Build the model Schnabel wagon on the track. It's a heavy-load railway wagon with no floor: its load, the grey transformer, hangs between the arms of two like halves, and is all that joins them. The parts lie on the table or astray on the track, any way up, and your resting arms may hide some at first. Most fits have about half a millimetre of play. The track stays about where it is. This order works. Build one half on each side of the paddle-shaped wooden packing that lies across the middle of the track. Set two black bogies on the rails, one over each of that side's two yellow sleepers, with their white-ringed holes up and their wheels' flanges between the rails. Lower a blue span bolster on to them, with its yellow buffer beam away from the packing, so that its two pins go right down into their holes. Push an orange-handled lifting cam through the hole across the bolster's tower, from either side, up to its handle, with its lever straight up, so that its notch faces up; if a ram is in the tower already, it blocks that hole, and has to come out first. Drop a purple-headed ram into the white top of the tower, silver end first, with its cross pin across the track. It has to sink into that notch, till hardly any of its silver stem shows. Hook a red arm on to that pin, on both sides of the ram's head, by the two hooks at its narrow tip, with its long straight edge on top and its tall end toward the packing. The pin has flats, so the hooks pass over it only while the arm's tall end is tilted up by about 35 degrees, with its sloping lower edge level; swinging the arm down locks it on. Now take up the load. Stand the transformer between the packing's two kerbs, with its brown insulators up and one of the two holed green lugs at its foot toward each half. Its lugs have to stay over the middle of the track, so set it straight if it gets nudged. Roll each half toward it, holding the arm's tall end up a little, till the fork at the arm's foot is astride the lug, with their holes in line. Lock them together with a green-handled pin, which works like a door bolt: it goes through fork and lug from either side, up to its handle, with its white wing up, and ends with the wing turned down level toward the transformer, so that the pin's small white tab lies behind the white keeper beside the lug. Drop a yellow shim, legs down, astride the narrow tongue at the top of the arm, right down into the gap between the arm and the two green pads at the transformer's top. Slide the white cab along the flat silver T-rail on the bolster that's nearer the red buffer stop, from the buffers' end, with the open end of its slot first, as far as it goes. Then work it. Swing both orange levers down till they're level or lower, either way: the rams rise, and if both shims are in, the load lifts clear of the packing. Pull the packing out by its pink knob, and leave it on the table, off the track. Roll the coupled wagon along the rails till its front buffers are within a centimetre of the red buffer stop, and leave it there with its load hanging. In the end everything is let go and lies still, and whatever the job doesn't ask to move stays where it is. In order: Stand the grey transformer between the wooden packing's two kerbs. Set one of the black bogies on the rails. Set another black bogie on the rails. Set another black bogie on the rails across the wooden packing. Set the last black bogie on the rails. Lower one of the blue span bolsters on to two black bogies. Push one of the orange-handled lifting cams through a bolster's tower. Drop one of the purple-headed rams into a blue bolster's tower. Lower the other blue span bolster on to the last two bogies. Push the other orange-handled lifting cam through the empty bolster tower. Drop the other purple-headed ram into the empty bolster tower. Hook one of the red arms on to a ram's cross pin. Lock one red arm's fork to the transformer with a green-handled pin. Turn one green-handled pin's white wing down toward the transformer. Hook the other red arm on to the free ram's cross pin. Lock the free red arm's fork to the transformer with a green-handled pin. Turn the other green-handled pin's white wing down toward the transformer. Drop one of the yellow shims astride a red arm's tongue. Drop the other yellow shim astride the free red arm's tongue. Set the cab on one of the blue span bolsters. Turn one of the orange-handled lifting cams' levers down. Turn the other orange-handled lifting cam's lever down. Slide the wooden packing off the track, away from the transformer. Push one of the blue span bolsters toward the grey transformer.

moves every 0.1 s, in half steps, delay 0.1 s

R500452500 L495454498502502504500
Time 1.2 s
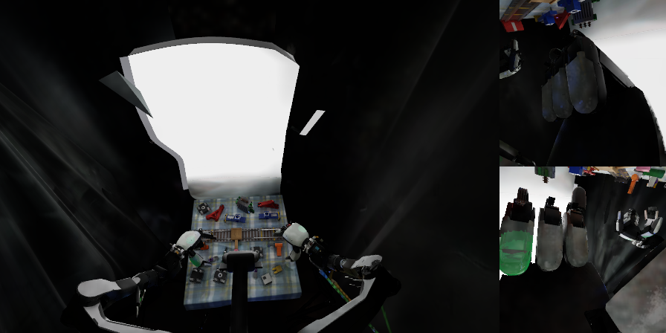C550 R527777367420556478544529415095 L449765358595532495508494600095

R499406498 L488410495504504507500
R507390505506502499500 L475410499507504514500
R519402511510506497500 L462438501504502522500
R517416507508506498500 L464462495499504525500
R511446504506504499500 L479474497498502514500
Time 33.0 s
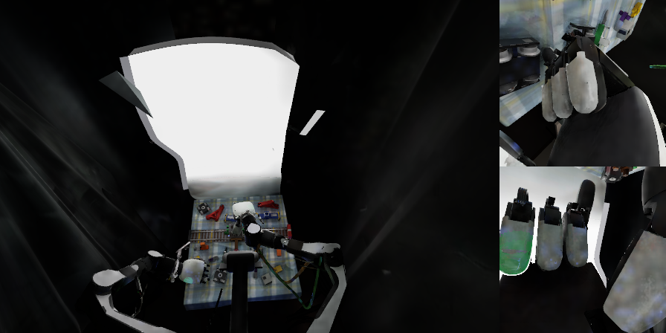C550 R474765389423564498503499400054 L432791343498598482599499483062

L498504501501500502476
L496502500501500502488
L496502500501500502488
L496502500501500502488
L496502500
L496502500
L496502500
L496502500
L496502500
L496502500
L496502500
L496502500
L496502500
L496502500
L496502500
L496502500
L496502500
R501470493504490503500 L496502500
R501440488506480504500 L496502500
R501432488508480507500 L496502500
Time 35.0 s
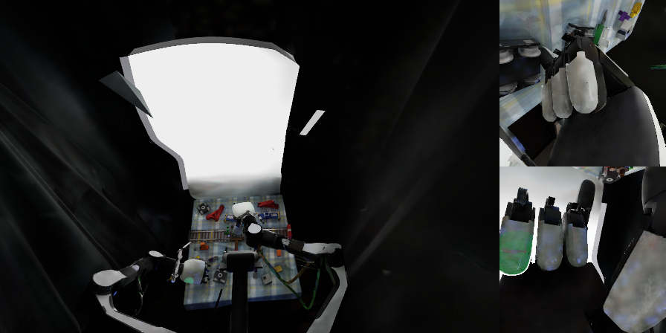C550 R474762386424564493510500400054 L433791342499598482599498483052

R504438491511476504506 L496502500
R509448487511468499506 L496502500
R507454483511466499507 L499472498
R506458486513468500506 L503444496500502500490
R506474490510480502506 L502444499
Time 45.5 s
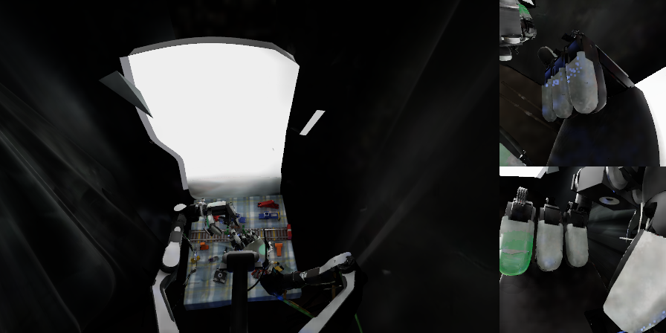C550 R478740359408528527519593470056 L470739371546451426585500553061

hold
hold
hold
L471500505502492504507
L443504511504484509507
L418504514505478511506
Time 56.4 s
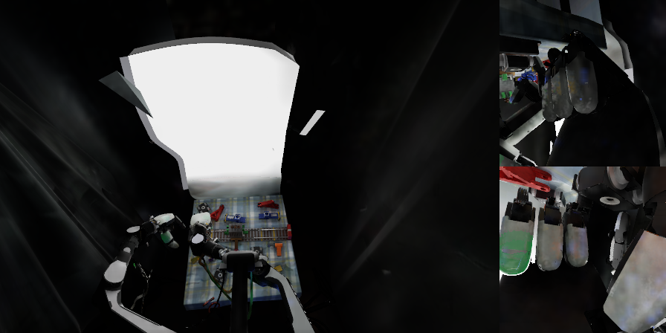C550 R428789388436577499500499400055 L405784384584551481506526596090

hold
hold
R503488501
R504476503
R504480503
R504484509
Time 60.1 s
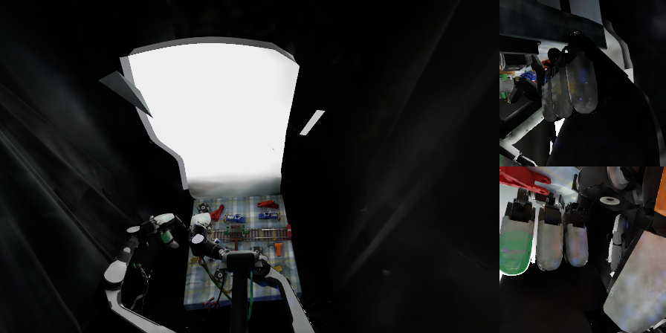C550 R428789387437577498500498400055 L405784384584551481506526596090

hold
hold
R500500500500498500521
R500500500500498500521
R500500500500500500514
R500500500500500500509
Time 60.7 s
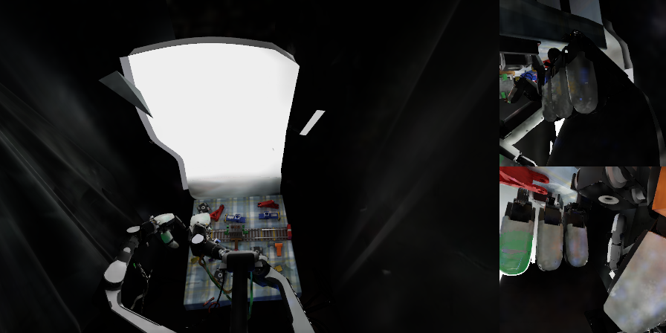C550 R428789387437577498501498400064 L405784384584551481506526596090

R503500501500500500507
R503500501500500500506
R500500500500500500505
R501500502500500500505
R501500502500500500505
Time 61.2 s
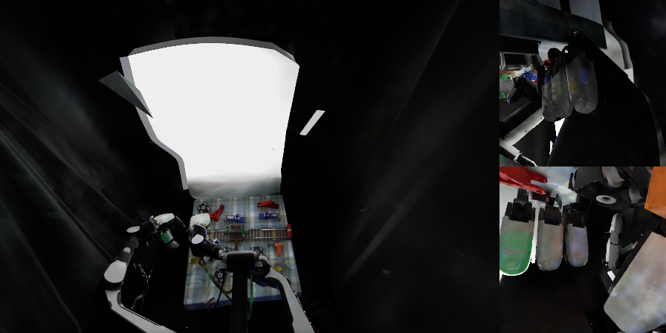C550 R427789387436577497502498400067 L405784384584551481506526596090

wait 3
R503470501
R504440503500502500500
R502440508
R497434508
R496430502
R494428496
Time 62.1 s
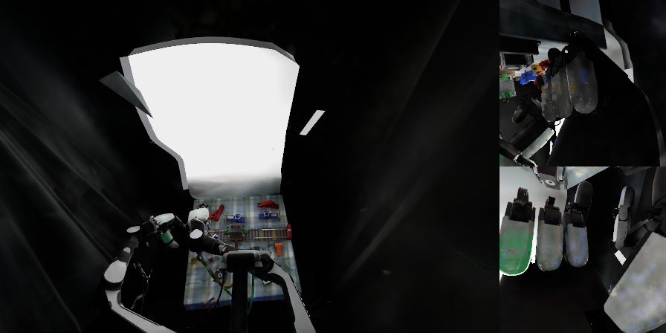C550 R428777387437578498500497400067 L405784384584551481506526596090

R496420500 L494484479499498507500
R503418501 L487470455498498514500
R510420502 L482458442499496516500
R522424504 L497460441503496519496
R532426506 L514470439504498525500
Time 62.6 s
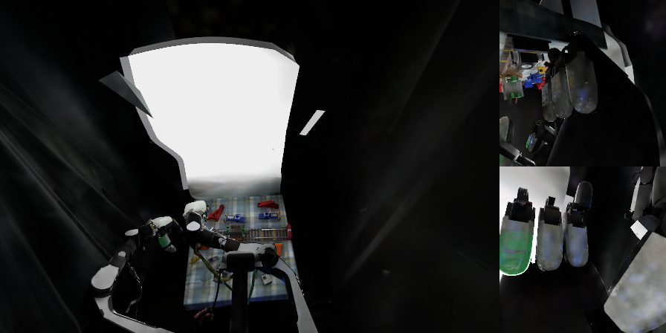C550 R428758387437577498501498400067 L402780376578560483500527596090

R540432509 L532474439504498522500
R555444513 L544480445506500521495
R567454513 L548486445509502522495
R576462513 L547488447509504522500
R580484514 L553490449511506521494
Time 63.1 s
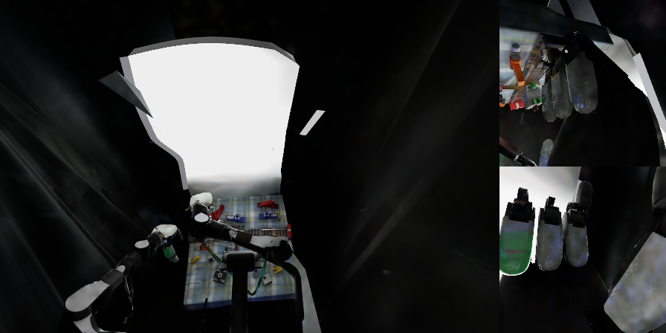C550 R439746388437577497502498400067 L410776363563577486496521598087

R585502514 L555494453511508521495
R584512512 L554496455511508521500
R557540503 L562502454510510520495
R527562496 L567506451509514522495
R509568487 L564506454507514519500
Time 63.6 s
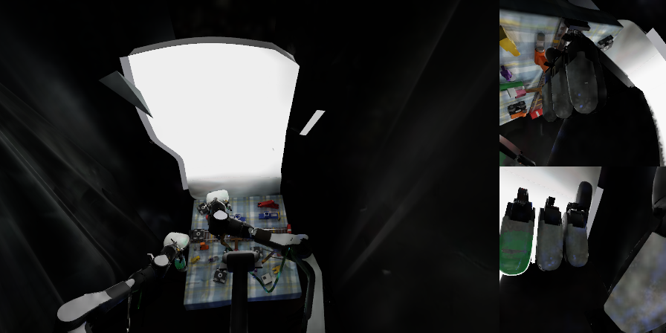C550 R454750390436577500499499400067 L421776353545589490499511599080

R497540486 L572510455507514514500
R499512494 L575512458509516513500
L581516455509518513500
L584520458506518508500
R496498497 L586524462505518502500
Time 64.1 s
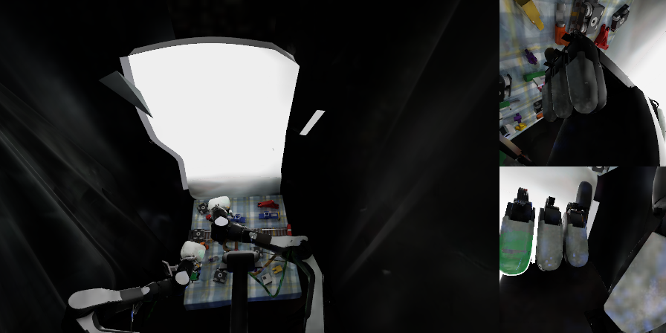C550 R453756388437577498500498400067 L436778345532594494509503600079

R497498499 L581522469504516500500
L557518476503510501500
L548518485499508498500
L541518493499508498500
L538516496501506497500
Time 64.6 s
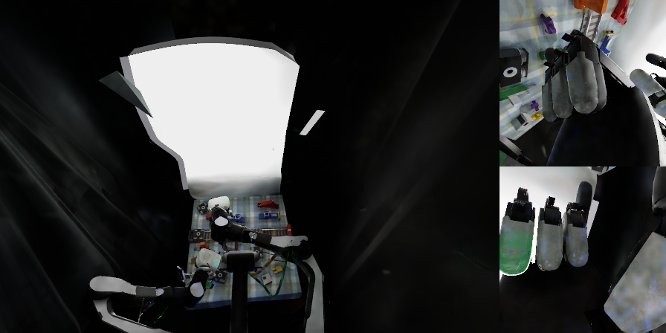C550 R453756388437577498500498400067 L449782341531595493518501598079

L532514497501504497500
L526512498
L521510498499504498500
L520508499
L518508500501504497500
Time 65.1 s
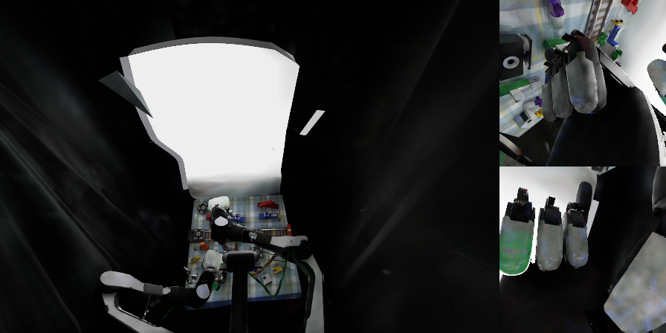C550 R453756388437577498500498400067 L455785340533594493520501598079

L518508500
L513508500
L509504500
L504502500
hold
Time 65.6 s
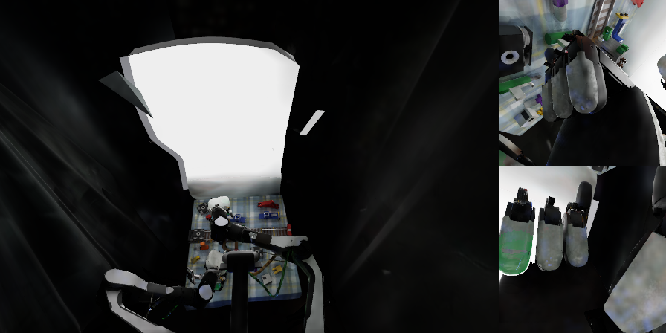C550 R453756388437577498500498400067 L457786340533594493522500598079

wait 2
L502508499500500500494
L502514499500500500494
L501518497500500500495
L501514497
L499514498
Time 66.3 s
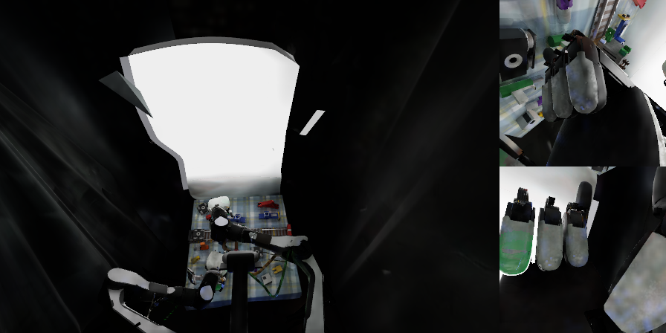C550 R453756388437577498500498400067 L457788340533594493522500598074

L500514500
L500516500
L500514500
L500508500
hold
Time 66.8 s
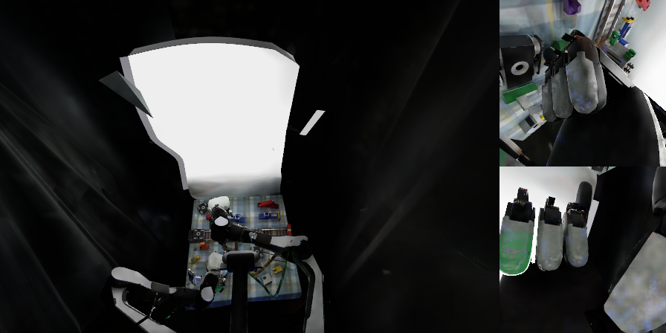C550 R453756388437577498500498400067 L457791340533594493522500598074

hold
hold
L502500499500500500468
L501500497500500500468
L499500498500500500477
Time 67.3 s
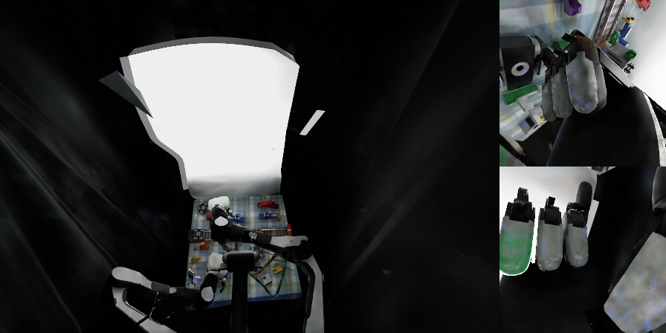C550 R453756388437577498500498400067 L457791340533594493522500598056

L500500500500500500488
L500500500500500500488
L499500498500500500488
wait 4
R530482496493490490511 L502472499499502498490
R559464493486482480511 L505444497
R569464499486486480515 L504424516
R568478506487492482512 L498418532504498498490
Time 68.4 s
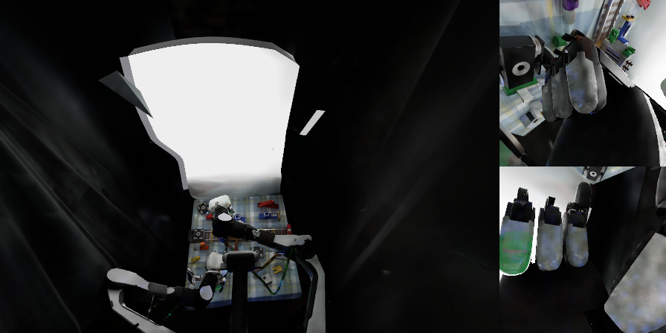C550 R460751386447584487511491401074 L458785339533594490523502597056

R555492504485492483509 L492426538504496498490
R549498500485492483512 L487436554505492497490
R548498498487492484511 L483448564504490496490
R552498496487492482509 L481452574504488496490
R554502496484490481511 L476460581506486499490
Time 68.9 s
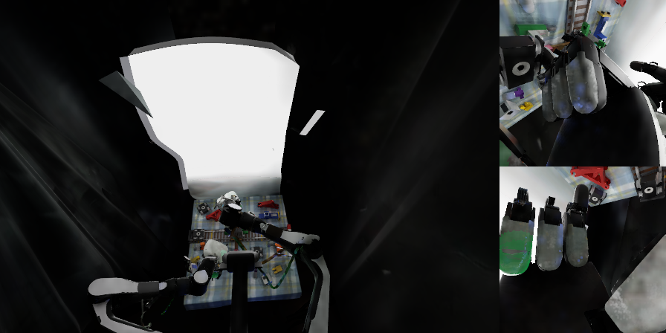C550 R473750385464589472518477404084 L454772350533594491518503598056

R555504497484490481510 L478470585505486497490
R551504499487490482508 L481478579504488498490
R554514496487490482506 L483488578504490498490
R555524495485490483505 L484496580504490498490
R557528494485492483505 L483500578502490499490
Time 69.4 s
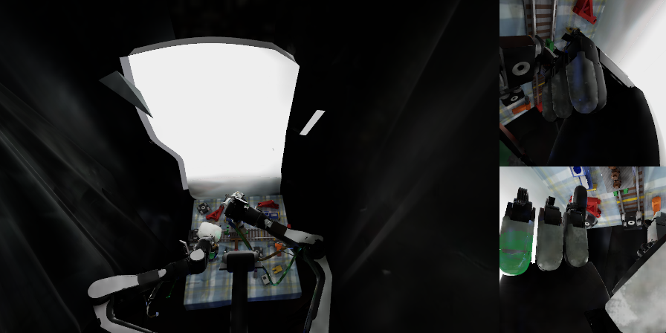C550 R484752384483589459524463410089 L448768368534594497508500600056

R538522496490498489500 L482510576502488499490
R520510499 L483522573502490499490
R504502500 L481528570502490499490
L486540556500492500490
L490544543
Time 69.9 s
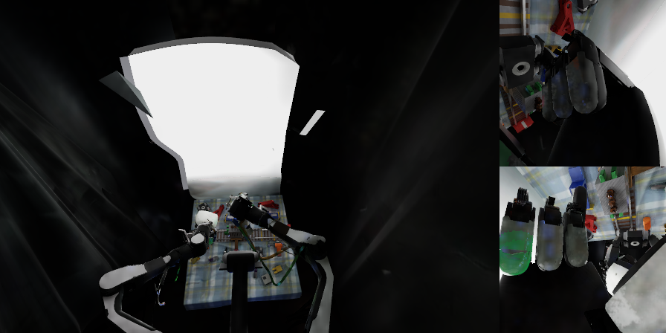C550 R489755384487588455523458412090 L443774383534594500499500600056

L495544531
L496536524501500502490
L496524520
L499520512
L503518505
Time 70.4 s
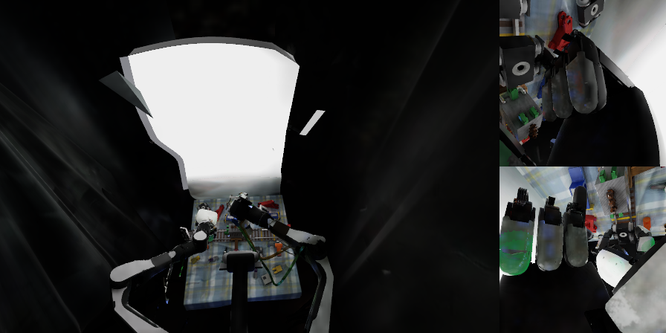C550 R489755384487588455523458412090 L442782388534594501498500600056

L504518503
L501516502
L501514502
L501514502
L502512504
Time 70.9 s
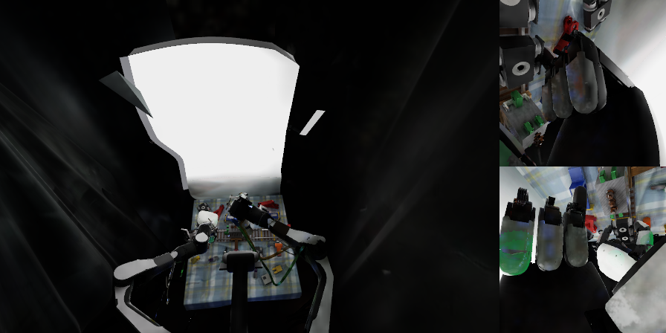C550 R489755384487588455523458412090 L442786388534594501498500600056

L502506504
hold
L502498504
L502496504
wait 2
L503500501501498497490
hold
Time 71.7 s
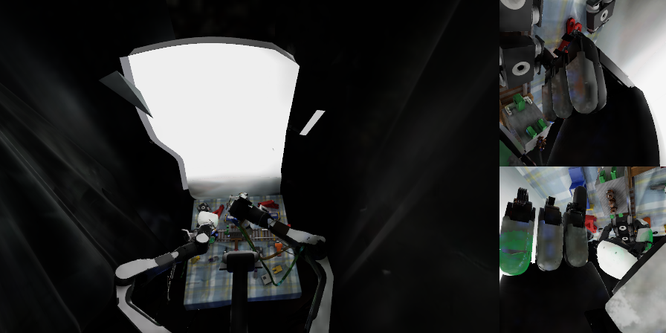C550 R489755384487588455523458412090 L443787388534594501498500600056

L501504502
L500508500
L500512500
L501514497
L501510497
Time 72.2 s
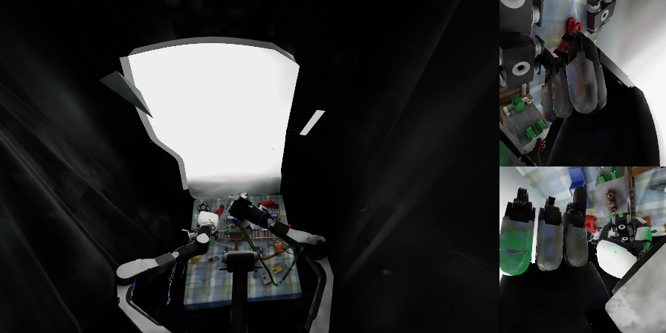C550 R489755384487588455523458412090 L443788389535594501498499600056

L501506497
hold
hold
hold
L500502500499500498520
L500500500500500500520
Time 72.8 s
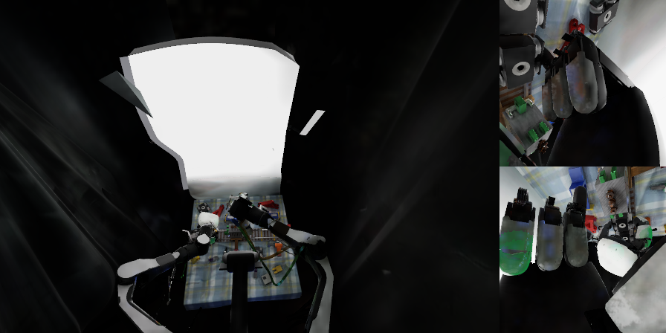C550 R489755384487588455523458412090 L443789389535594501498500600056

L498500501500500500514
L500500500500500500509
L500500500500500500507
L500500500500500500505
L500500500500500500505
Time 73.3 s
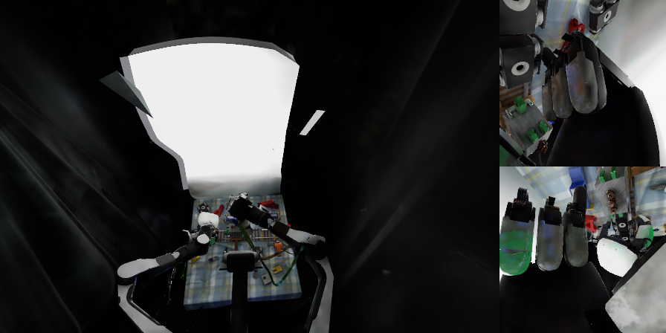C550 R489755384487588455523458412090 L443789389535594501498499600066

hold
R520504477511504504496 L500488500
R538508454520510508500 L502474499
R543508456516506505500 L503474501
R548516462521510505494 L503460501
R546522462528516511494 L500450500
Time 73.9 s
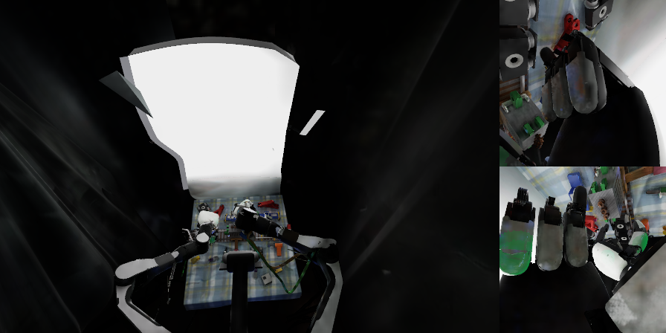C550 R494756377479592468518471406089 L443785388534594500498500600067

R547542454530514510490 L501460502
R547556456529514508492 L500480504
R538542468520508504495
R530548474513504503500
R520558481513506504500
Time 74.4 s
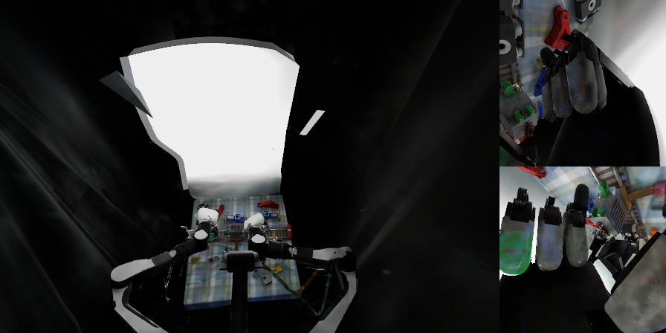C550 R501766369468594490509493401080 L443780389535594501498499600067

R521568480513506503500
R516546483507502501500
R509536491
R503534496
R500536496503500501500
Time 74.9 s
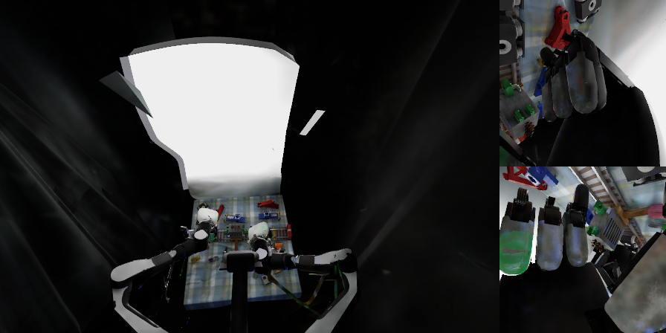C550 R505778367466594497506499400080 L443780389535594501498499600067

R499532494
R497526495
R496520497
R496516497
R496516497
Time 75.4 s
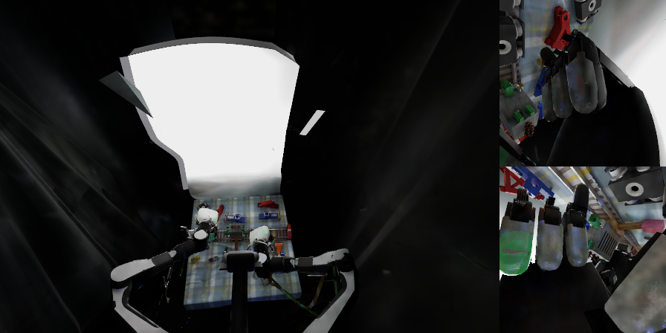C550 R505784366466594498505499400080 L443780389535594501498499600067

R496516497
R496516497
R496510497
R495506498
R496502500
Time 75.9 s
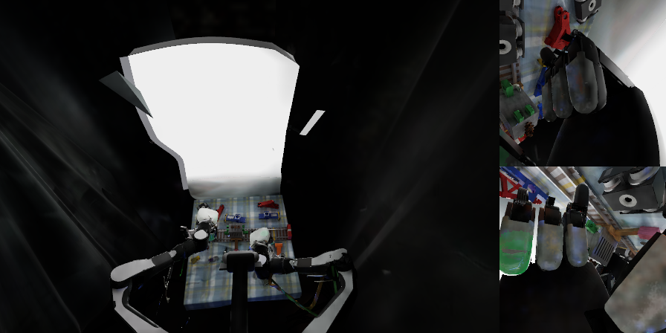C550 R505787365466594498505499400080 L443780389535594501498499600067

R496500500
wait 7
R483496497
R470494497502500499500
R462492496
R468494498
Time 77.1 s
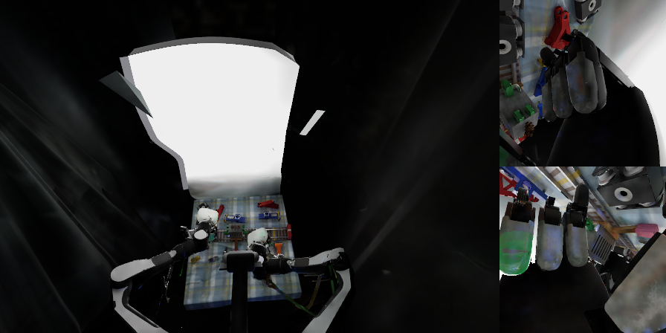C550 R501786365466594498505500400080 L443780389535594501498499600067

R483504497
R496512500
R500514500
R502518499
R501518497
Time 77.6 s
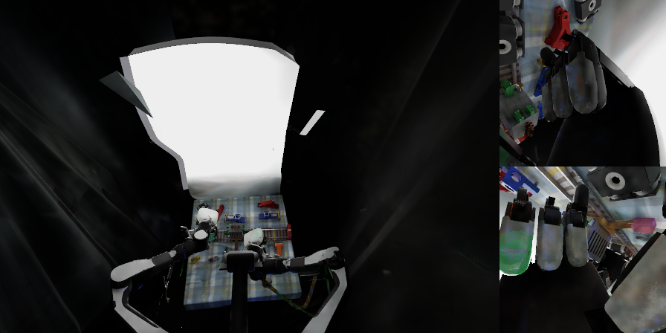C550 R499788365466594498506500400080 L443780389535594501498499600067

R501516497
R502510499
R500504500
hold
hold
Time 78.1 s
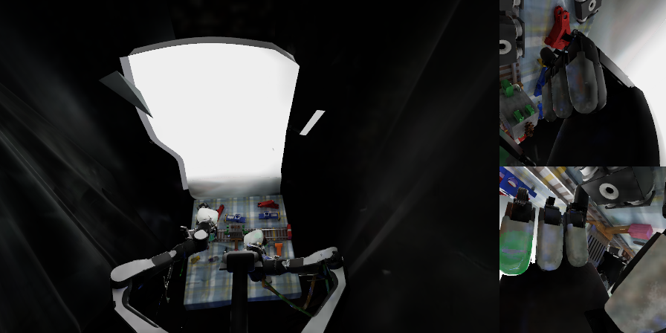C550 R498790365466594498506500400080 L443780389535594501498499600067

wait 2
R502502499500500500460
R502502499500500500460
R502502499500500500469
R500500500500500500486
R500500500500500500489
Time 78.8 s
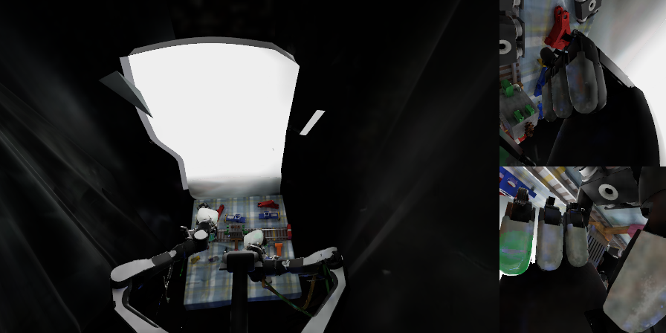C550 R499790365466594498506500400051 L443780389535594501498499600067

R500500500500500500489
R500500500500500500489
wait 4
R503470501
R505440502
R503444505
R512454521504488504490
R520464526504470507490
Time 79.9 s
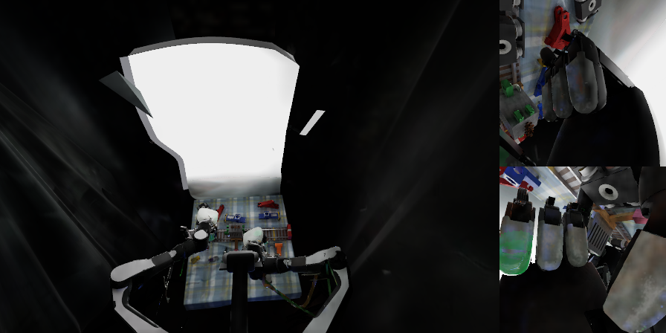C550 R498783365466594496510499400051 L443780389535594501498499600067

R530472530503464505490
R539478534504464500490
R540486531504464498490
R534490528502462499490
R534490528502462499490
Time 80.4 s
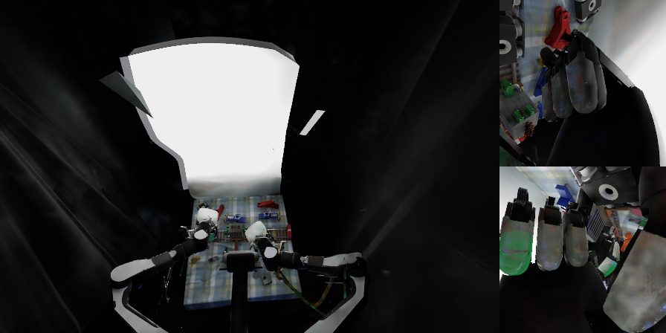C550 R502778370466593485543501410051 L443780389535594501498499600067

R533492530504462498490
R533492530504462498490
R532494529503462496490
R529494526503466496490 L524484504495504494510
R522494522502470499490 L549466509487510488510
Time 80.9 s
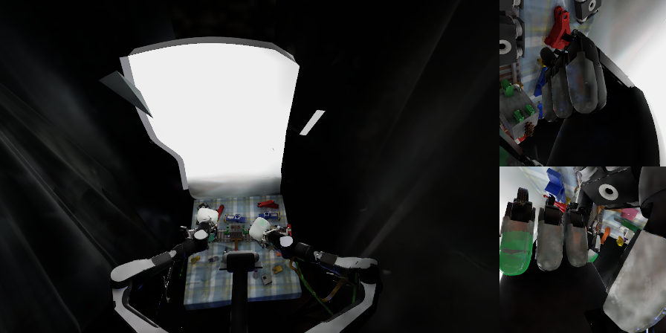C550 R508777375475594477571502429051 L444779388535594499498502600069

R518494518502476499490 L559456515490512485509
R516496519502472499490 L570464519488512481513
R514498520502468499490 L573478517483514479512
R512498519502474499490 L562484516487512482509
R512498519502476499490 L565486519487512484513
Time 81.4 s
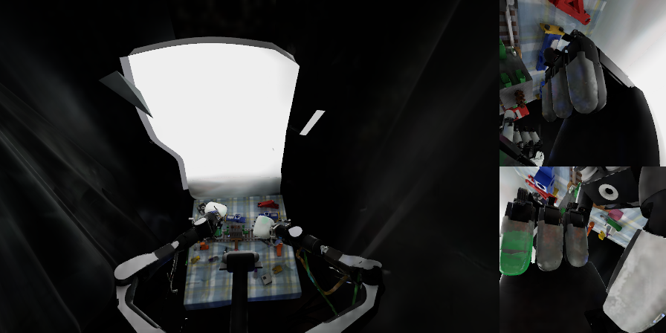C550 R512777379482594472585501448051 L458772391546587483511514598078

R510498520502470499490 L572490515485512483511
R508498516503474501490 L566492516487510484509
R509498518503476501490 L571494516487512484510
R510498515500474500490 L575496516486512485509
R509500518500474500490 L578496517486510485508
